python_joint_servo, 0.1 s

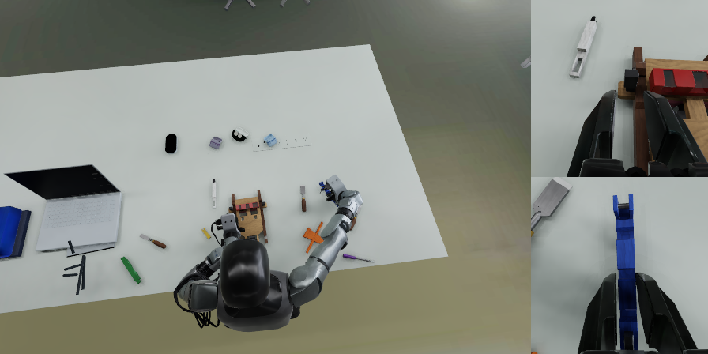R joints -74 -53 120 80 100 6 60, 350 -333 36, 44 24 -87, 47 -88 -1, 15. L joints -20 34 -41 -34 -55 25 70, 282 88 61, 87 7 -49, 8 -100 1, 22. Camera 24 -35 1083, 38 -3 -93, -7 -100 0
right.servo_j([-1.290, -0.925, 2.087, 1.393, 1.744, 0.113, 1.055])
right.gripper.move(0.015)
left.servo_j([-0.357, 0.587, -0.710, -0.586, -0.960, 0.438, 1.218])
left.gripper.move(0.022)

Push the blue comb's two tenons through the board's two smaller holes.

right.servo_j([-1.337, -0.997, 2.101, 1.232, 1.732, 0.102, 0.967])
right.gripper.move(0.000)
left.gripper.move(0.023)
